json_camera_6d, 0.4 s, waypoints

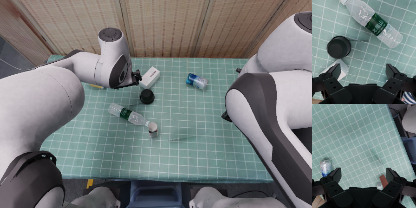R 242 4 548, 0 38 93, -48 81 -33, 85. L -138 -89 800, -1 36 93, -97 21 -9, 85. Camera 889, -1 -37 -93
{"right": {"position": [0.242, 0.004, 0.548], "rotation": [0.877, 0.443, -0.185, -0.480, 0.814, -0.329], "gripper": 0.085}, "left": {"position": [-0.138, -0.089, 0.800], "rotation": [0.226, 0.909, -0.349, -0.974, 0.207, -0.090], "gripper": 0.085}}

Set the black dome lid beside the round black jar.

{"right": {"position": [0.244, 0.010, 0.554], "rotation": [0.886, 0.429, -0.178, -0.464, 0.826, -0.320], "gripper": 0.085}, "left": {"position": [-0.056, -0.075, 0.866], "rotation": [0.044, 0.926, -0.374, -0.999, 0.043, -0.011], "gripper": 0.085}}
